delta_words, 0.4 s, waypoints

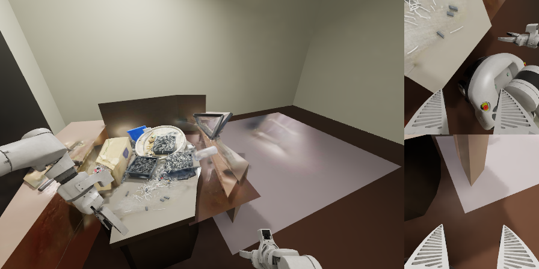R 242 850 390, -2 87 50, 100 2 0, 119. L -309 584 346, 47 87 -16, 75 -49 -44, 119. Base. Camera 698, 0 49 87, 100 0 0

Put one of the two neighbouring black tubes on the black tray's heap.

R right 0 L right 0 tipaway 0 B519508487
